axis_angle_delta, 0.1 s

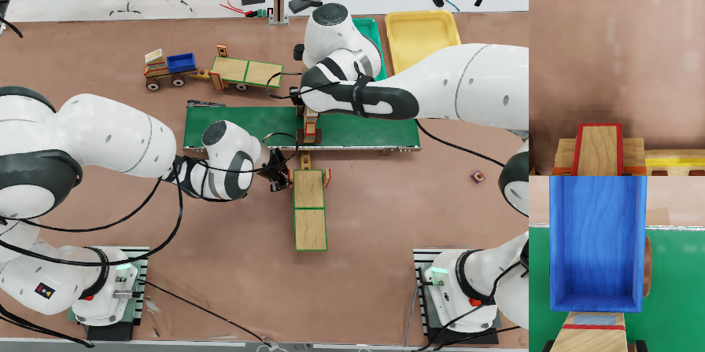R 471 -100 185, 0 0 -100, 0 -100 0, 46. L 281 -30 85, -3 -50 -87, 100 1 -4, 31. Camera -22 4 1024, 31 4 -95, 1 -100 -4

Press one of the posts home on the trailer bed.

right position: -0.2 0.0 0.2; rotation: -0.39 0.36 0.85 0.2; gripper: 4.6
left position: 3.5 -0.7 -0.1; rotation: 0.04 0.40 -0.91 1.5; gripper: 0.0
